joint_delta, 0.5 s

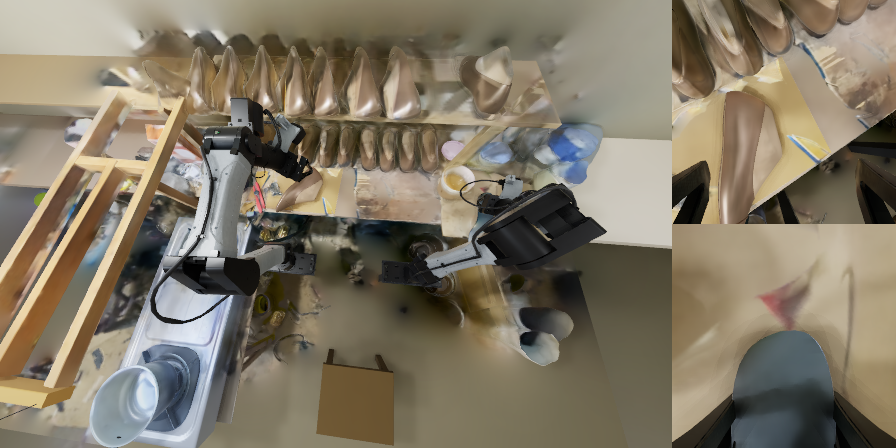R joints -54 103 59 -22 -24 -42, 287 -508 37, 55 -7 -83, -12 -99 0, 52. L joints 4 70 73 -67 24 26, 275 179 232, 43 -39 -82, -50 -85 14, 89. Camera -63 12 718, 30 7 -95, 10 -99 -4

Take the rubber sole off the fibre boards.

R453426537318483396490 L479501486513496504499
